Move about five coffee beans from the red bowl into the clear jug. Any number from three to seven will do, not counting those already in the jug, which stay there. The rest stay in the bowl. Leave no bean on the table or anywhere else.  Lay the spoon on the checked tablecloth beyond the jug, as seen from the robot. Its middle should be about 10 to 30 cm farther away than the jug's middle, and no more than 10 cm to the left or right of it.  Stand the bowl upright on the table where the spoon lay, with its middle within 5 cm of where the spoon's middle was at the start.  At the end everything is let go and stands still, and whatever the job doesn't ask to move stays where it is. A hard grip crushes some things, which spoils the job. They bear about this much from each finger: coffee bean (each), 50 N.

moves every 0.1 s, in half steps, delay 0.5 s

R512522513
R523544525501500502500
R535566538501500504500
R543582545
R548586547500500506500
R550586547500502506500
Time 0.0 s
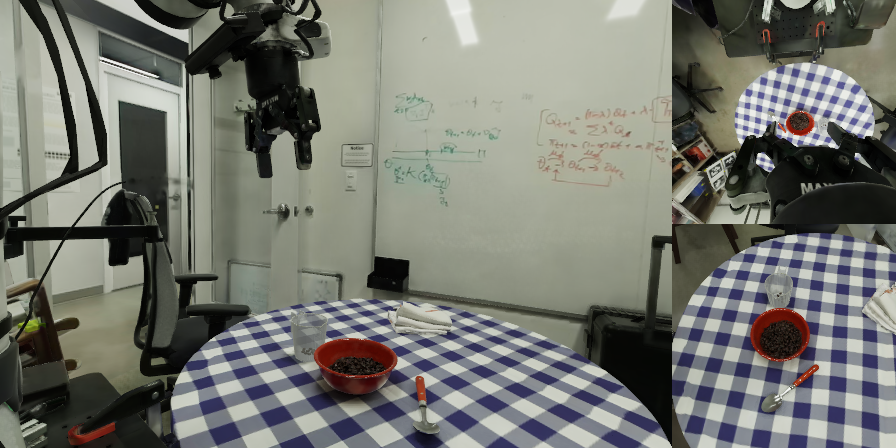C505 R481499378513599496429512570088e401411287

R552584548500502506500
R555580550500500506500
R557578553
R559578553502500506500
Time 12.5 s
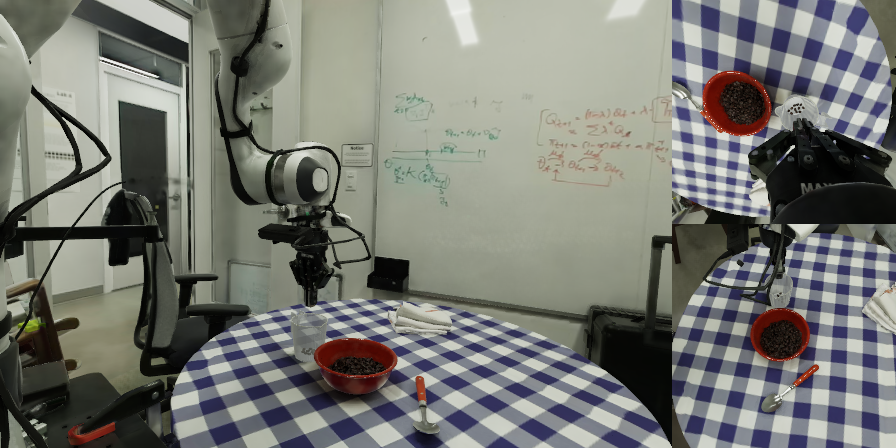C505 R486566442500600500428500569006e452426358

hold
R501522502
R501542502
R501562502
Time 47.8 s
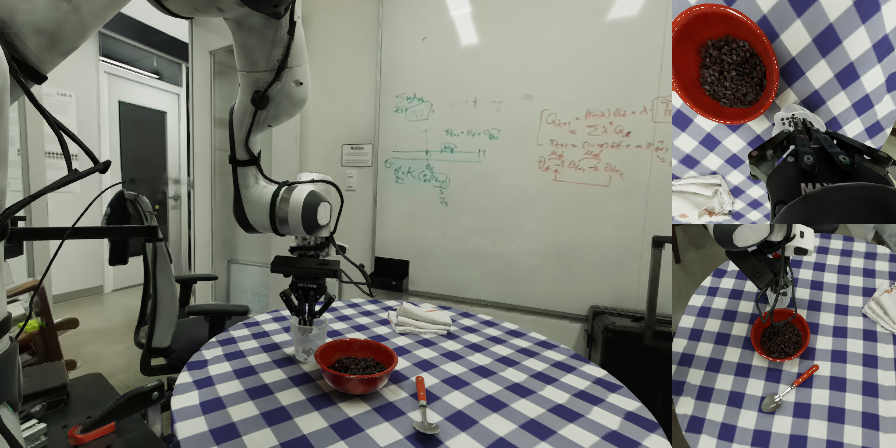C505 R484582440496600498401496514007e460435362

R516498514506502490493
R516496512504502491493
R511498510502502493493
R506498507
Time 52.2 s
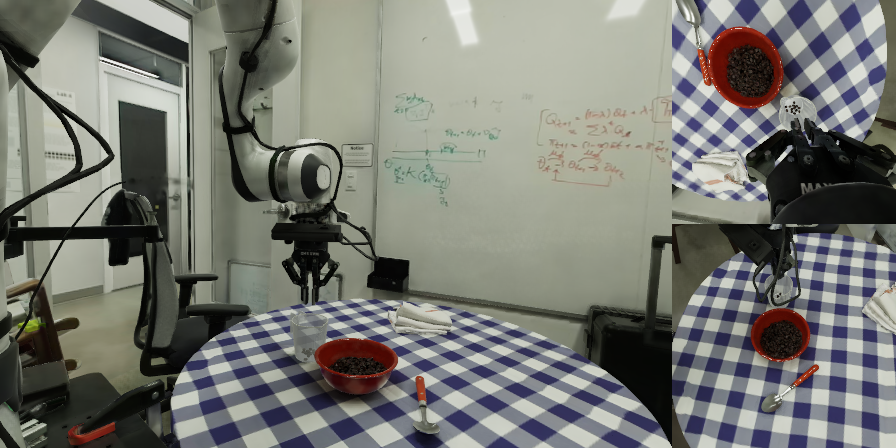C505 R486564442500600500401500515015e455425355

R501502504
R501502504
R501502504
R501502504
R524504488502502499514
R544506472504502499514
R567506455508502500512
R580508444510502499500
R581506439510502499500
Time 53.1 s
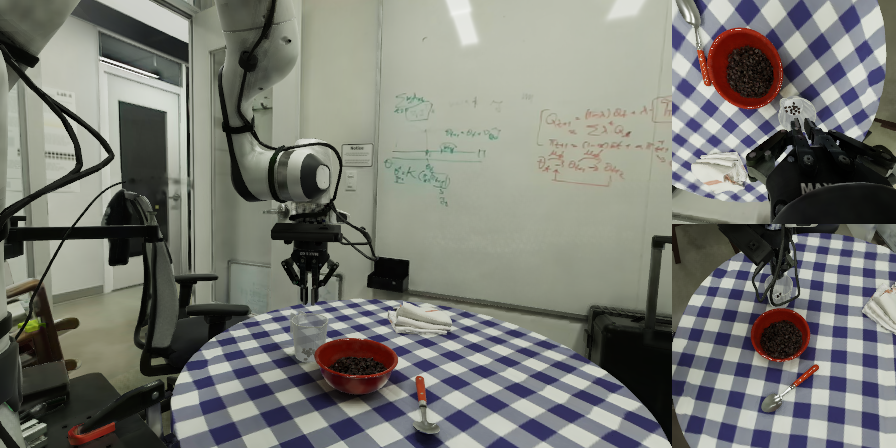C505 R486564441499600500401500515015e455425355

R577502438512502499500
R573498439512502499500
R568496443512502499500
R567496441512502499500
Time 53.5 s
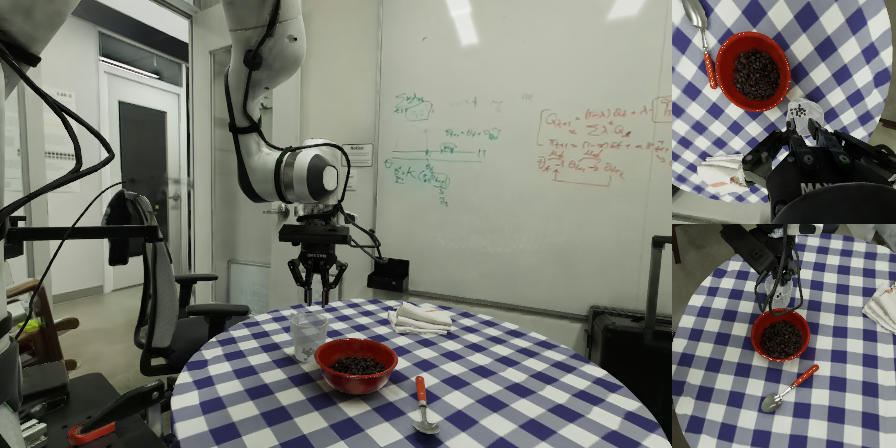C505 R492565438499600501401499516029e457425353

R568496443512502499500
R566496443512500497500
R568496443512500497500
R570498442512502497500
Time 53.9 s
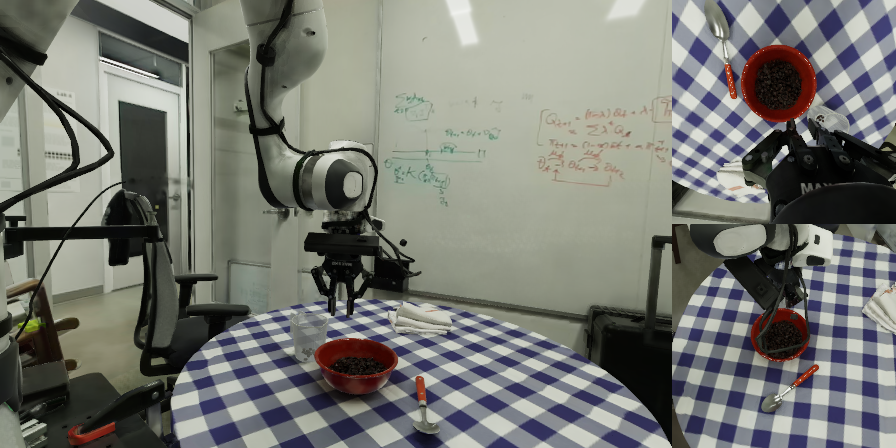C505 R506567428498600506402497518029e463425348

R568498445512502499500
R571500446512502499500
R571504448512502499500
R570508451512502497500
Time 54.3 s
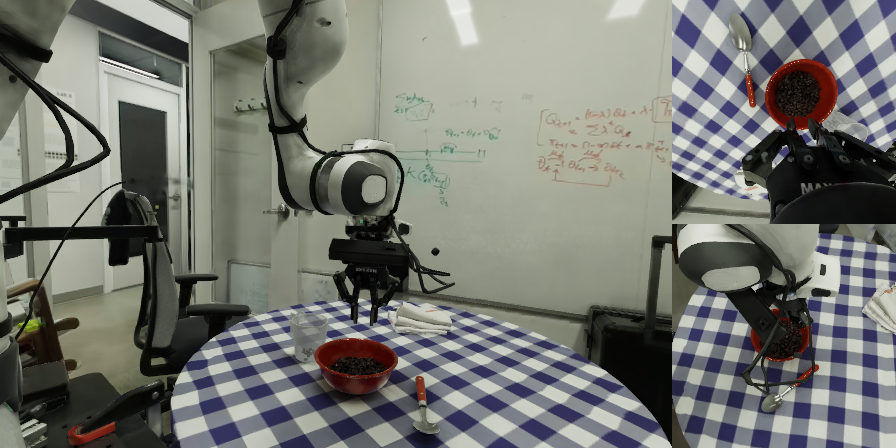C505 R517567419498599510402496519029e467425342

R567530455510500497500
R559546466510500497500
R554556475510500499500
R539548492508500500500
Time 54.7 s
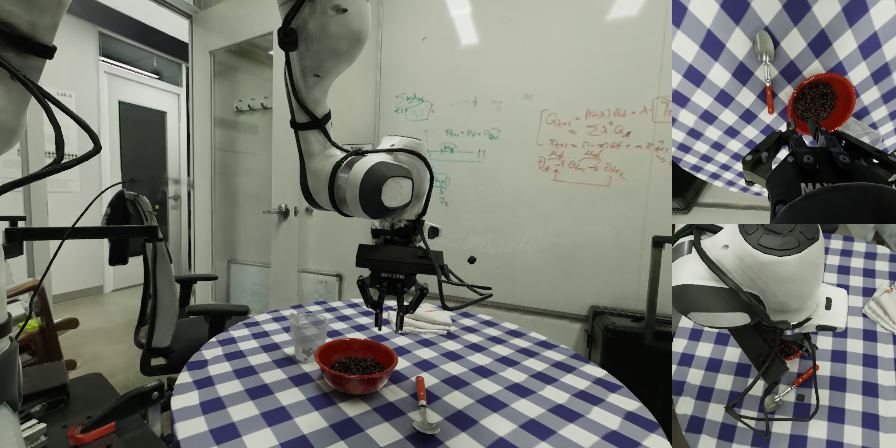C505 R527567411498599514402495520029e471425337

R530548503508500498500
R523546510506500498500
R518544512
R515542510
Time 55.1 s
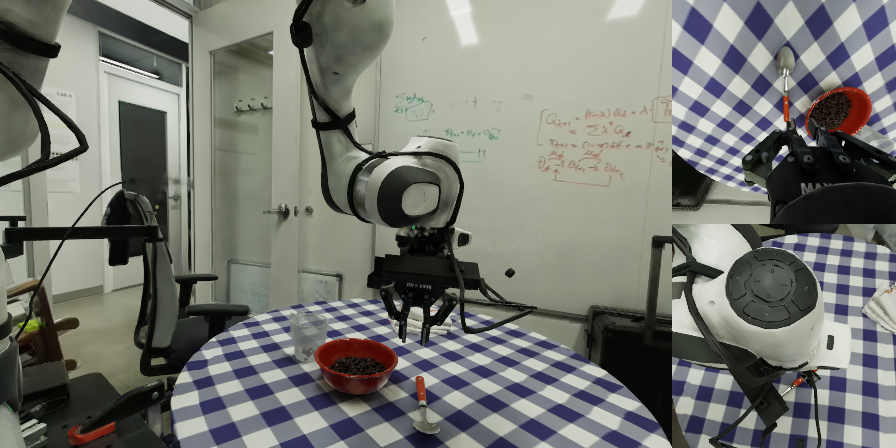C505 R537570401499598518402495521029e476427333

R517536508
R518528506
R518526504
R518526504
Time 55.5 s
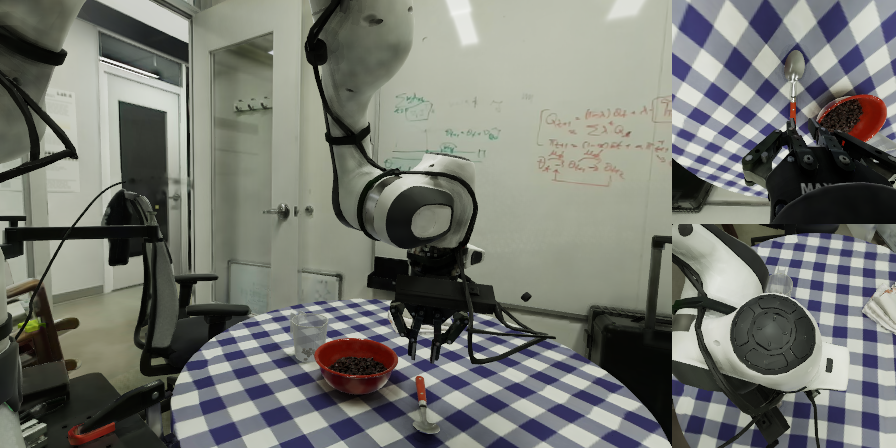C505 R539576400498598520402493521029e480431332

R516528504
R515530502
R515526502
R517520502
